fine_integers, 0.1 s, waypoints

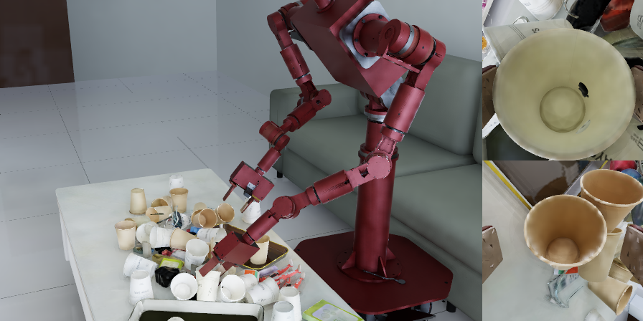R 333 -105 101, 63 -7 -77, 76 -15 63, 74. L 553 309 94, 71 -15 -68, -64 -54 -55, 74. Camera 964 1673 955, -33 -88 -34, -94 35 0
33342,-10508,10066,19697,16592,6360,7400,55255,30861,9371,-23056,13487,-10985,7351

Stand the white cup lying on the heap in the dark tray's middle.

33308,-10495,10058,19679,16565,6419,7396,55430,30760,9228,-23056,13426,-11043,6675
